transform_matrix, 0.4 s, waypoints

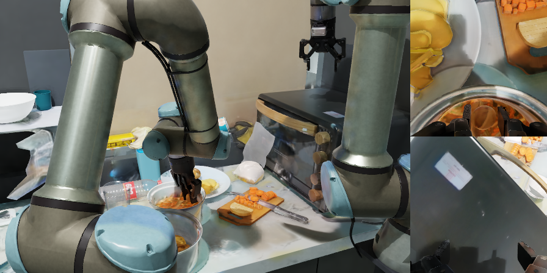R 536 -438 442, 9 -18 -98, 71 70 -6, 82. L 518 41 60, 4 -19 -98, -95 -30 2, 34. Camera -465 371 645, 88 -34 -34, -36 -93 0
right matrix: -0.700 0.708 0.094 0.536 0.688 0.704 -0.179 -0.438 -0.193 -0.060 -0.979 0.442; gripper: 0.082
left matrix: 0.294 -0.955 0.042 0.518 -0.935 -0.296 -0.195 0.041 0.198 0.018 -0.980 0.060; gripper: 0.034

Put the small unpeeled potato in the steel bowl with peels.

right matrix: -0.700 0.708 0.094 0.536 0.688 0.703 -0.179 -0.438 -0.193 -0.060 -0.979 0.441
left matrix: 0.293 -0.955 0.043 0.519 -0.935 -0.296 -0.195 0.041 0.200 0.017 -0.980 0.060; gripper: 0.000
